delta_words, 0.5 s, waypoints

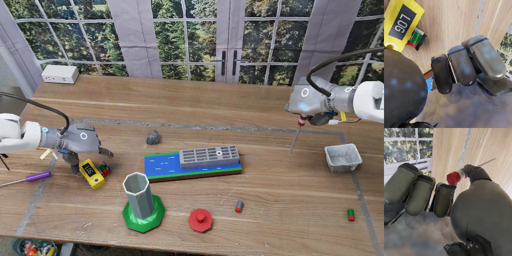R 302 593 544, 38 81 45, 67 9 -74, 12, tips -52 -152 228, -54 -177 230, -27 -144 133, -6 -146 124, 10 -148 125. L -323 805 539, -19 96 21, 76 0 65, 92, tips -79 112 222, -82 224 221, -29 150 123, -9 152 120, 9 156 115. Camera 878, 0 76 65, 100 0 0

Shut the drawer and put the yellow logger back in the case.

R right 0 tipaway 0 close 12t500501500i500501500r500500500 L left 11 down 45 away 10 tipaway 0 open 2t500500500i500500500
